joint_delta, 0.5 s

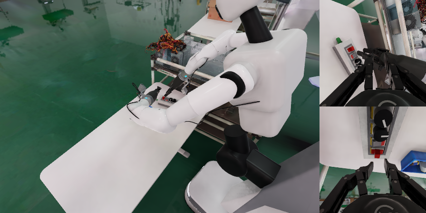R joints 94 -74 -109 69 -128 -37 -38, 554 -54 113, 45 22 -87, -42 91 1, 25. L joints -63 56 38 -38 54 64 -53, 527 56 238, 44 -82 -38, -18 -49 85, 23. Camera -136 689 997, 50 -49 -71, -69 -72 0

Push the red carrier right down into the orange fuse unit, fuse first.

R537572520598524460493501 L500500500500500500500499
